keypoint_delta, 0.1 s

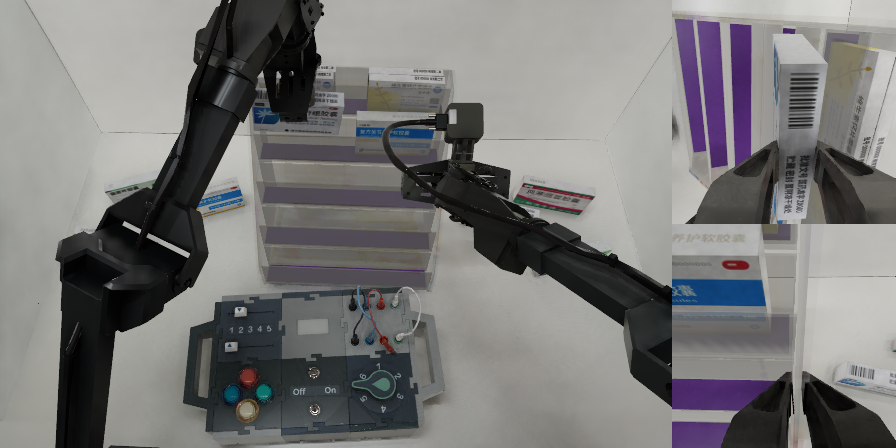R 168 651 459, 1 71 70, 100 0 -2, 4. L -54 514 494, 0 97 22, 2 -22 97, 20. Camera 862, 0 87 50, 100 0 0

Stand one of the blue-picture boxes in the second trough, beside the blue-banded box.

R500500500504500500495500500 L497512503513500498512499509
